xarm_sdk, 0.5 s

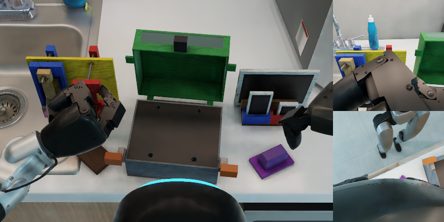R 260 -199 150, -25 20 -95, 39 92 10, 54, tips -43 49 123, -42 111 117, -61 44 48. L 365 155 153, 97 4 -26, 3 -100 -3, 42, tips 40 61 123, 43 111 118, 60 45 48. Camera -114 -2 757, 59 3 -81, 4 -100 -2
right.set_servo_cartesian([260.0, -199.1, 149.7, 174.1, -17.7, 158.9])
right.set_gripper_position(477)
right.move_thumb(-43.5, 49.1, 122.6)
right.move_index(-42.5, 111.4, 117.3)
right.move_middle(-60.8, 44.4, 48.5)
left.set_servo_cartesian([364.9, 154.9, 152.6, -173.6, -74.9, -4.2])
left.set_gripper_position(362)
left.move_thumb(40.4, 61.3, 123.4)
left.move_index(42.8, 110.6, 117.9)
left.move_middle(60.4, 44.8, 47.5)

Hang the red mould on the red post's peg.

right.set_servo_cartesian([260.1, -198.9, 149.8, 174.0, -17.6, 159.0])
right.set_gripper_position(528)
right.move_index(-42.4, 111.2, 117.3)
left.set_servo_cartesian([385.4, 154.4, 151.4, -173.4, -74.7, -4.6])
left.set_gripper_position(238)
left.move_index(42.8, 110.7, 118.0)
